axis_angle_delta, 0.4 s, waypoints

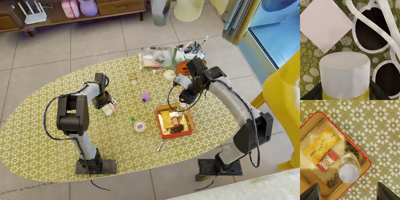R 303 -130 197, 18 29 -94, 84 -54 -1, 58. L 351 317 22, 15 10 -98, 57 -82 0, 41. Camera -154 30 977, 49 1 -87, 0 -100 -1

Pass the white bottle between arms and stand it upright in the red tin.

right position: -0.4 6.8 -0.9; rotation: 0.74 0.53 -0.42 30.1; gripper: 5.7
left position: -0.7 -2.3 7.5; rotation: -0.14 -0.19 -0.97 11.5; gripper: 3.0
